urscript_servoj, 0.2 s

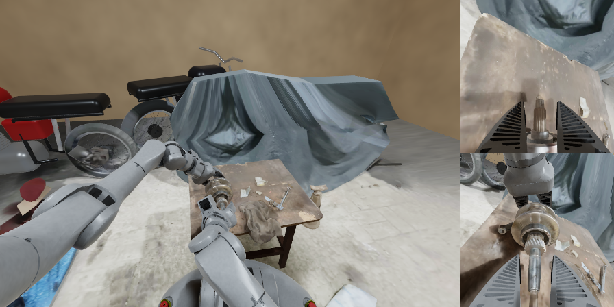R joints -72 10 -45 -104 -16 -63 -33, 406 52 62, 85 -6 -52, 21 -87 45, 61. L joints 24 23 34 -56 -99 46 32, 596 94 54, 53 -40 -75, 20 -80 56, 61. Base. Camera -127 26 628, 87 0 -50, 1 -100 0
servoj([-1.2622, 0.1793, -0.7816, -1.8220, -0.2708, -1.0943, -0.5716]) # right
rq_move(125) # right
servoj([0.4135, 0.3978, 0.5927, -0.9709, -1.7362, 0.8022, 0.5520]) # left
rq_move(125) # left
set_base([0.000, 0.000, 0.0000])

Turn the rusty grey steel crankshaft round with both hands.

servoj([-1.2622, 0.1694, -0.7816, -1.8276, -0.2664, -1.0890, -0.5668]) # right
rq_move(143) # right
servoj([0.4135, 0.3976, 0.5936, -0.9690, -1.7346, 0.8015, 0.5483]) # left
rq_move(144) # left
set_base([0.000, 0.000, 0.0005])
